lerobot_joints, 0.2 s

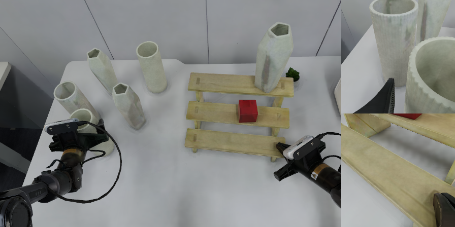R joints 2 116 -22 -32 -61 -5, 344 -190 65, 71 51 -49, 60 -80 2, 0. L joints 14 89 -21 2 -38 -1, 357 391 167, 87 20 -45, 23 -97 0, 99. Camera 5 -2 862, 49 17 -86, 8 -99 -14
{"right_j1.pos": 1.9, "right_j2.pos": 116.1, "right_j3.pos": -22.3, "right_j4.pos": -32.2, "right_j5.pos": -61.4, "right_j6.pos": -4.8, "right_grip.pos": 0, "left_j1.pos": 13.6, "left_j2.pos": 88.8, "left_j3.pos": -20.8, "left_j4.pos": 1.5, "left_j5.pos": -37.8, "left_j6.pos": -1.2, "left_grip.pos": 99}

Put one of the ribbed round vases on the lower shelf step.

{"right_j1.pos": 1.6, "right_j2.pos": 117.8, "right_j3.pos": -21.8, "right_j4.pos": -31.1, "right_j5.pos": -57.5, "right_j6.pos": -5.2, "right_grip.pos": 0, "left_j1.pos": 13.4, "left_j2.pos": 88.9, "left_j3.pos": -21.7, "left_j4.pos": 1.4, "left_j5.pos": -37.5, "left_j6.pos": -1.2, "left_grip.pos": 59}
